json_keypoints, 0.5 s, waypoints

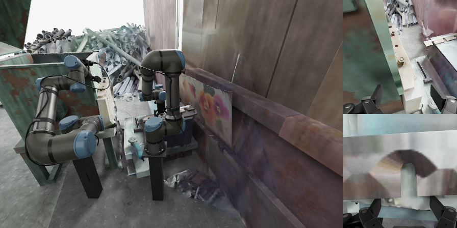R 407 -299 11, -3 -9 -100, 38 -92 7, 88. L 259 198 406, 80 15 -59, 11 -99 -10, 87. Camera -829 -426 742, 88 3 -48, 4 -100 0
{"right": {"points": [410.3, -288.9, 130.9, 387.0, -249.8, 7.5, 427.5, -349.2, 15.3]}, "left": {"points": [164.0, 180.2, 476.3, 265.2, 145.0, 400.3, 253.6, 251.0, 411.4]}}

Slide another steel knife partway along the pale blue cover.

{"right": {"points": [449.6, -268.1, 131.6, 421.5, -228.5, 9.3, 450.3, -331.9, 16.6]}}
